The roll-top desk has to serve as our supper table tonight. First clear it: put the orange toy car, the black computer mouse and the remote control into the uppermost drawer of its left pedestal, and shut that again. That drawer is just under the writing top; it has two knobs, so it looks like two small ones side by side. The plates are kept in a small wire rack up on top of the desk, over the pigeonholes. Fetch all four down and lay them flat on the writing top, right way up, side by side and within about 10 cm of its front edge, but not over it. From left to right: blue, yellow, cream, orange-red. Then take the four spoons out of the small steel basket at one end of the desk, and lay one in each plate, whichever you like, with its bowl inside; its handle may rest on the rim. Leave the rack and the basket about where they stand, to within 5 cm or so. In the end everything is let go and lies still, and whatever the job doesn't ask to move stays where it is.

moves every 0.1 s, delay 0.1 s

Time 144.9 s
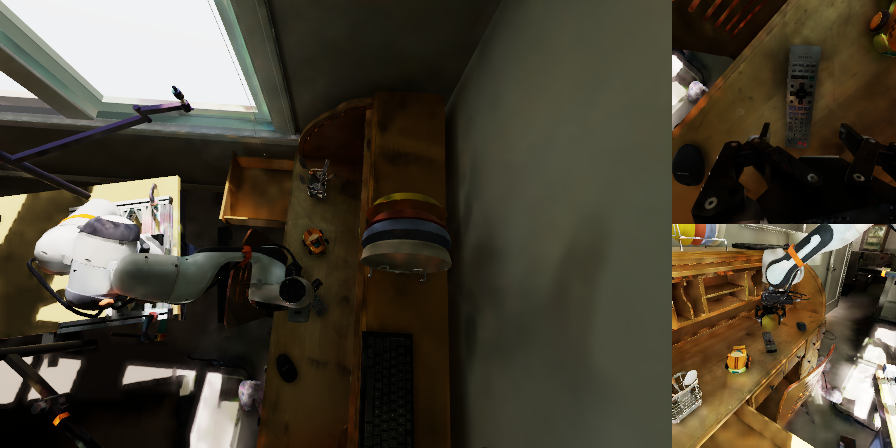C574 R473794264500600501576499566085e366674277

R497500501
R498501500
hold
hold
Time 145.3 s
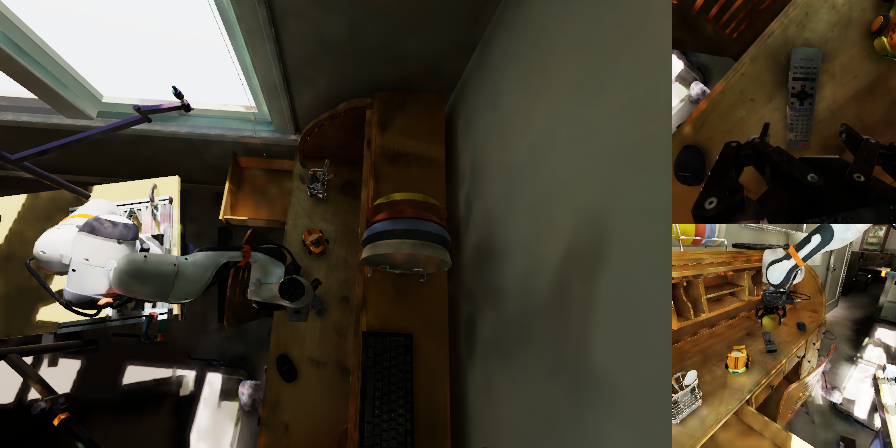C574 R472794265500600501575500566085e365674278

hold
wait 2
R501514503500501500500
R501529507500503500500
R502539509500503499500
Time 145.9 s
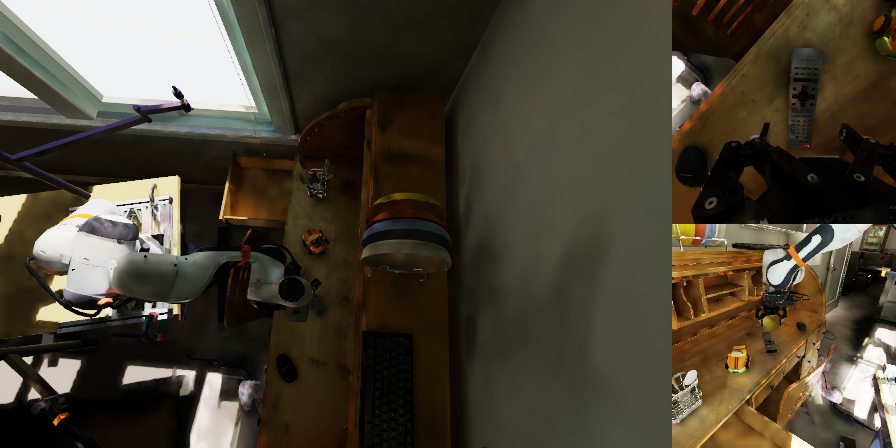C574 R471796265499600500576501565085e366674278

R505543508
R507541505
R508535501
R508529500
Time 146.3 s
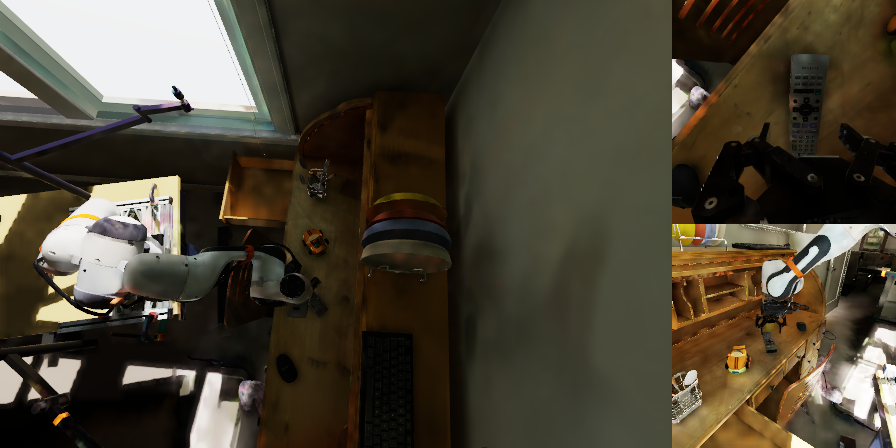C574 R470806267498600500577501563085e369678278

R509523499
R510520499
R511517500
R511517500
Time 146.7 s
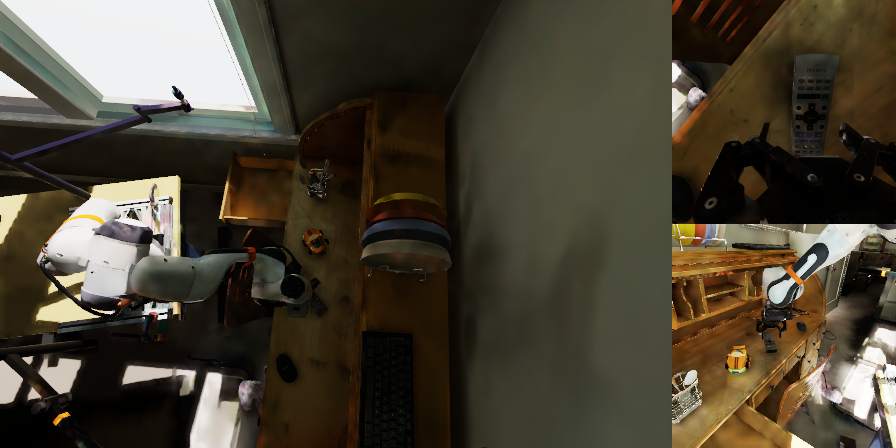C574 R469811267498600500577501563085e370680277

R511516499
R512517499
R512515499
R512512499
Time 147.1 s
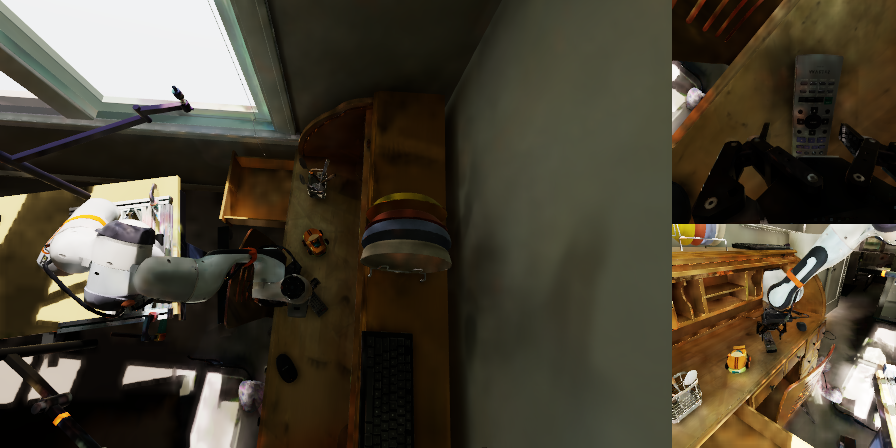C574 R469814267498600500577501563085e371681277

R512510499
R512508499
R512507499
R512507499
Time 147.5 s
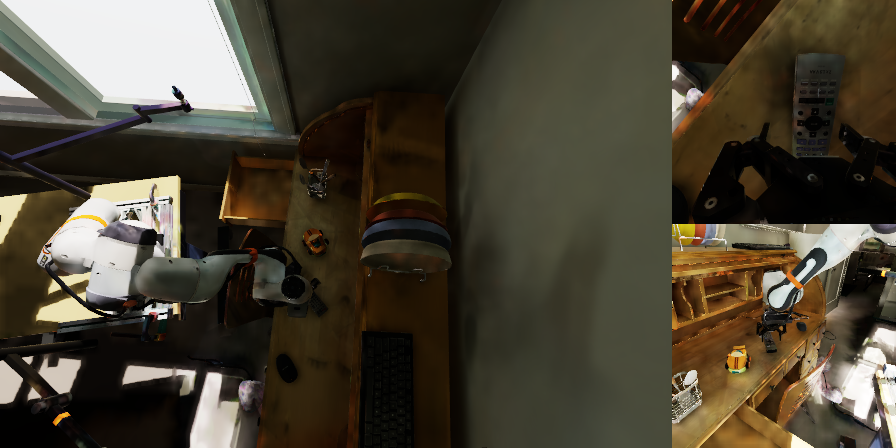C574 R469815267499600500577501563085e372683277

R510507499
R507506499
R504503499
hold
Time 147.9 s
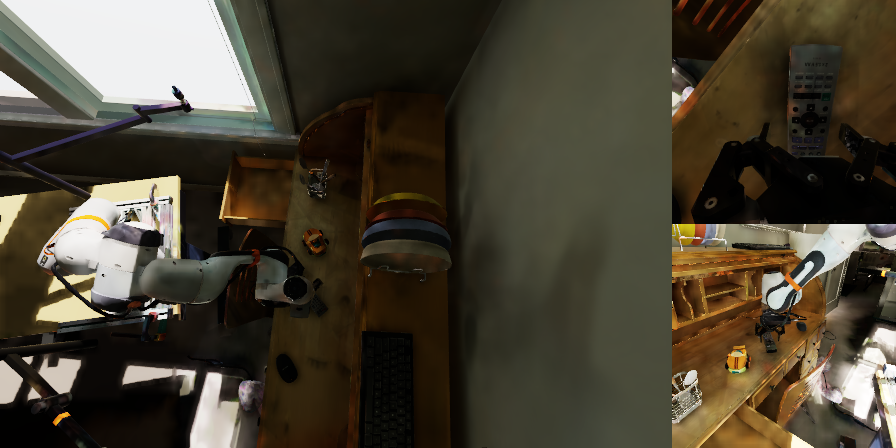C574 R472817267500600501578500563085e373685277

hold
R499498501
R498498501
R498499501
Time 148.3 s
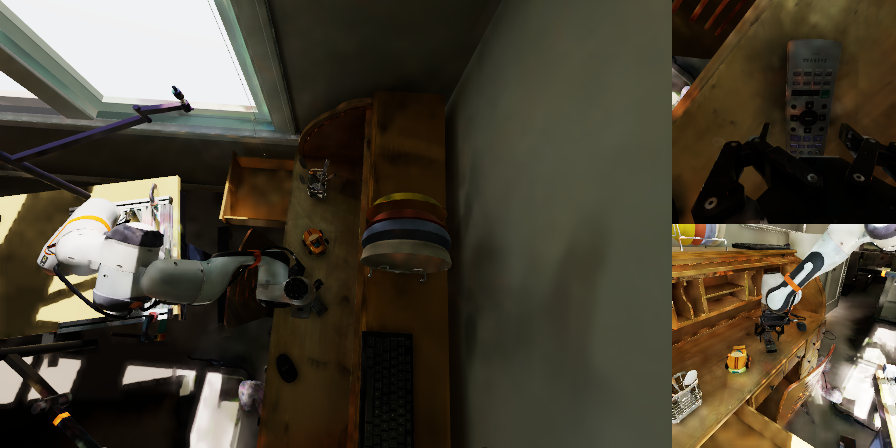C574 R472817267500600501578499563085e373685276

R498499501
R498499500
R498499500
R498499500
R498499500
R498499500
R498499500
R498499500
R498499500
R498499500
R498499500
R498499500
R498499500500500501460
R498499500500500501460
R498499500500500501460
R498499500500500501460
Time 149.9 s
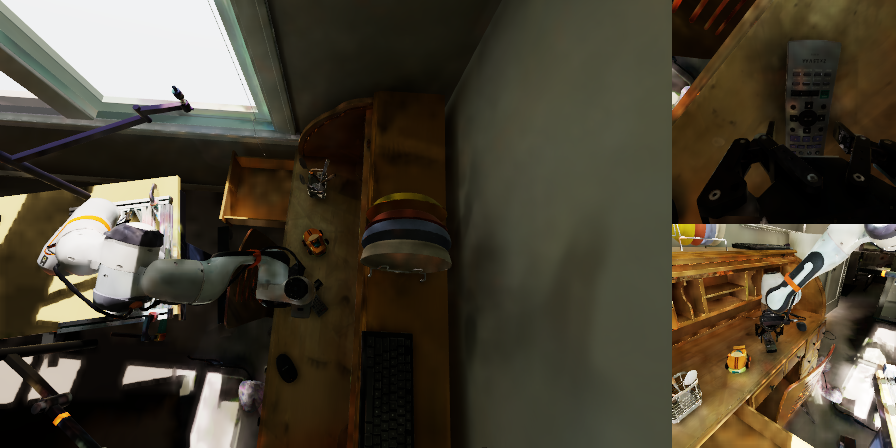C574 R472817267500600501578499563064e373685276

R498499500500500501460
R498500500500500500460
R499477501501500500460
R499455501501500500460
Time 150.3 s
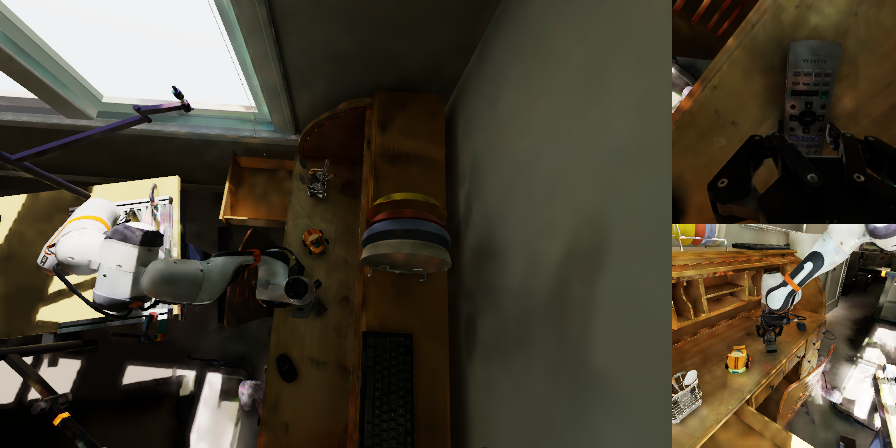C574 R472816267500600500577500563051e372683277

R492441514501493500460
R484436528501487500490
R476451541502481500490
R470467546502478500490
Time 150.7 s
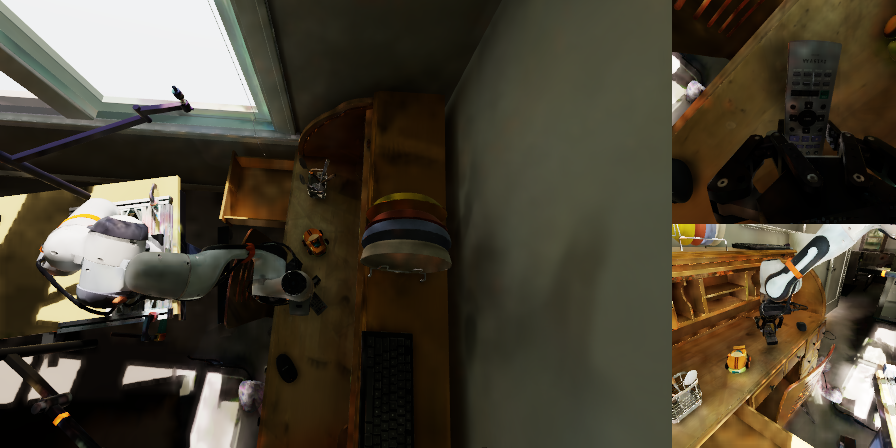C574 R470800271500600499571501570051e367675280

R473483538503481500490
R474489535503480500490
R476491535503479499490
R482491530503482498490
